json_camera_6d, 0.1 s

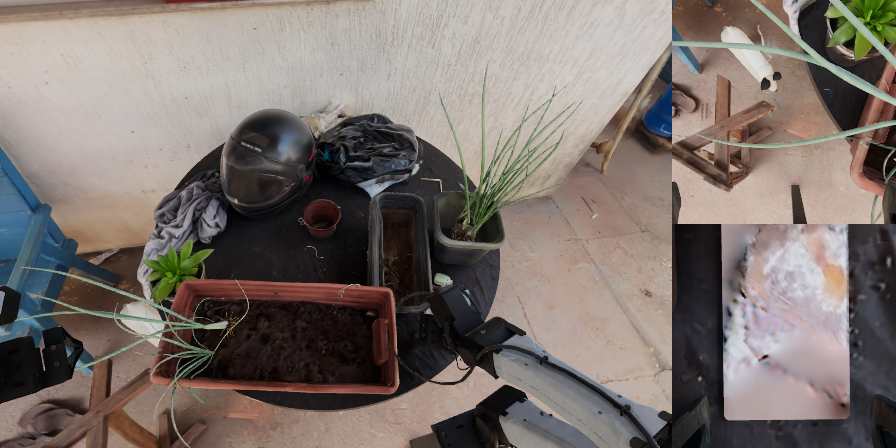R 242 241 777, 5 18 98, 99 9 -7, 78. L -414 187 467, -15 15 98, 95 -25 18, 98. Camera 800, 0 -58 -82
{"right": {"position": [0.242, 0.241, 0.777], "rotation": [0.102, -0.979, 0.176, 0.994, 0.092, -0.066], "gripper": 0.078}, "left": {"position": [-0.414, 0.187, 0.467], "rotation": [-0.273, -0.957, 0.104, 0.950, -0.251, 0.184], "gripper": 0.098}}

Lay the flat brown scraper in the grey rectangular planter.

{"right": {"position": [0.242, 0.246, 0.784], "rotation": [0.100, -0.978, 0.182, 0.994, 0.091, -0.056], "gripper": 0.079}, "left": {"position": [-0.414, 0.187, 0.467], "rotation": [-0.272, -0.957, 0.103, 0.950, -0.251, 0.183], "gripper": 0.098}}
